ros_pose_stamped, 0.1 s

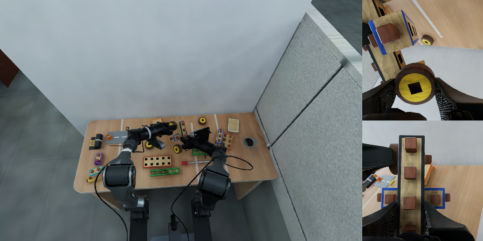R 309 -81 142, 62 66 -43, 50 -75 -43, 31. L 365 -12 176, 51 -75 -42, 58 66 -48, 51. Camera -173 -37 1026, 56 -3 -83, -4 -100 0
right_pose: {position: {x: 0.3089, y: -0.0808, z: 0.1419}, orientation: {x: -0.834, y: -0.136, z: -0.423, w: 0.328}}
right_gripper: {position: 0.0313}
left_pose: {position: {x: 0.3654, y: -0.0120, z: 0.1757}, orientation: {x: 0.174, y: 0.823, z: -0.375, w: 0.389}}
left_gripper: {position: 0.0512}

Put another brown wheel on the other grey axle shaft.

right_pose: {position: {x: 0.3112, y: -0.0829, z: 0.1423}, orientation: {x: -0.834, y: -0.130, z: -0.425, w: 0.326}}
right_gripper: {position: 0.0000}
left_pose: {position: {x: 0.3661, y: -0.0109, z: 0.1782}, orientation: {x: 0.173, y: 0.821, z: -0.377, w: 0.392}}
left_gripper: {position: 0.0107}
